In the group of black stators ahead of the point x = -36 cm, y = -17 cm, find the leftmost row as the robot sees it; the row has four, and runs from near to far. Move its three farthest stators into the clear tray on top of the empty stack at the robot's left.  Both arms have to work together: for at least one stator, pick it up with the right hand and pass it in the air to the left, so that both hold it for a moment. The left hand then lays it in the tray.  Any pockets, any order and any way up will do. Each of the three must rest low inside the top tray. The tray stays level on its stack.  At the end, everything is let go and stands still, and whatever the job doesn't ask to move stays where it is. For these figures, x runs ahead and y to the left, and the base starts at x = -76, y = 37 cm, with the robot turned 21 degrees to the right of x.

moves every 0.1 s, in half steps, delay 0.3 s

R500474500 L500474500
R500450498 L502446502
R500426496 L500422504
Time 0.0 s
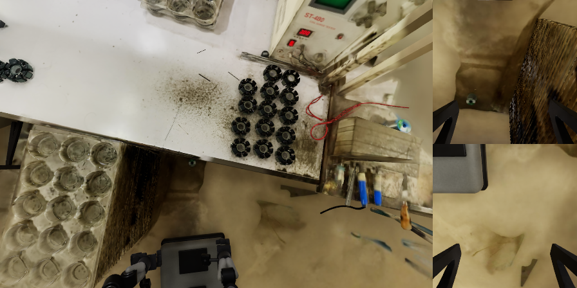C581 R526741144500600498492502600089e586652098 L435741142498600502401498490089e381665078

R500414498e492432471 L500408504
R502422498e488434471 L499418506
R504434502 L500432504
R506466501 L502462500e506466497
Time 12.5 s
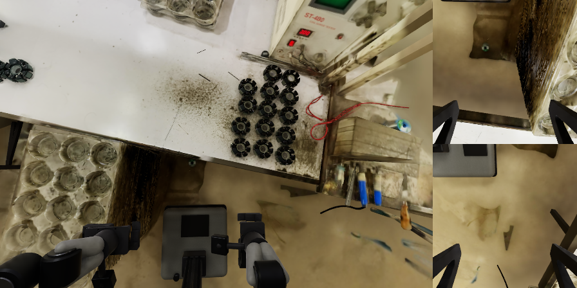C581 R532641200500600497500503600089e586560142 L440641205498600503400498497089e384573144

B519498497
B519499497
B519499497
B519499496
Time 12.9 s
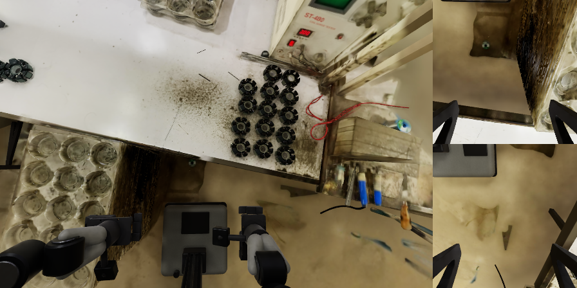C581 R533641205500600497500503600089e586560147 L441641211498600503400498498089e384573149

B519499496
B519498497
B519498497
B519498497
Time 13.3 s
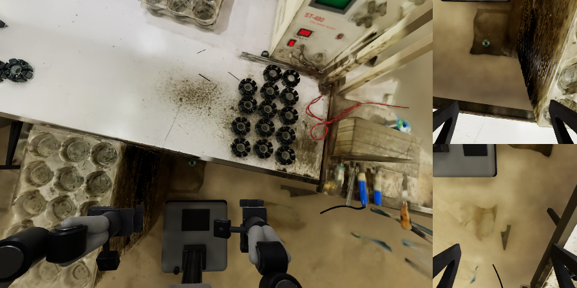C581 R534641210500600497501503600089e586560151 L442641216498600503400498499089e385573155

B519499497
B519499497
B520499496
B520499496
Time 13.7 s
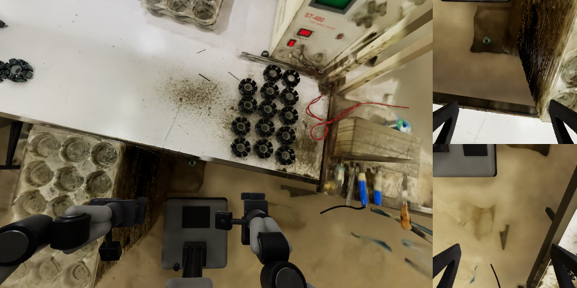C581 R534641214500600497502503600089e587560155 L443641221498600503400498499089e385573161

B520498497
B519498497
B519498497
B519499497
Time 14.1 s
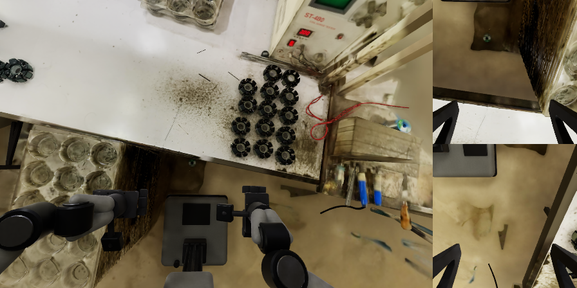C581 R535641219499600497502503600089e587560160 L444641227498600503400498500089e386573167

B519499496
B519499496
B519499497
B519498497
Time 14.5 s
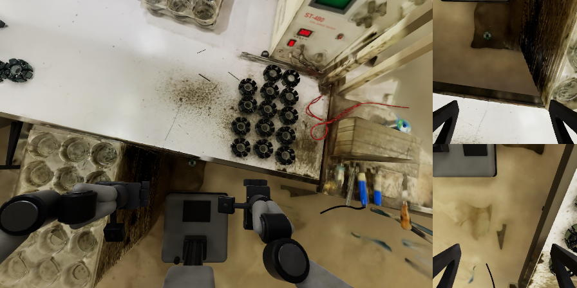C581 R536641224499600497503503600089e588560164 L445641232498600503400498501089e386573172

B519498497
B519498497
B519499496
B519499496
